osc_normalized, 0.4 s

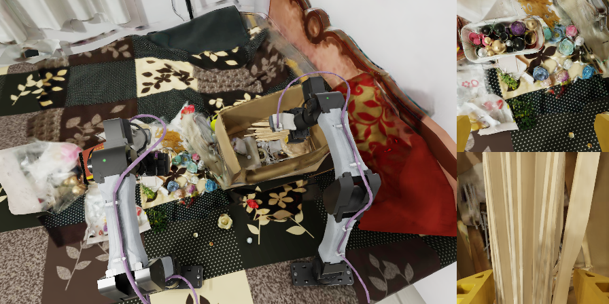R 434 -152 211, 29 37 -88, 93 9 35, 56. L 276 294 276, 47 1 -88, 1 -100 -1, 93. Camera -106 47 951, 53 0 -85, -2 -100 -2

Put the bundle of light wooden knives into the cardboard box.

[0.225, -0.025, -0.538, 0.018, 0.027, 0.026, 0.69, 0.000, 0.000, 0.000, 0.000, 0.000, 0.000, -1.00]
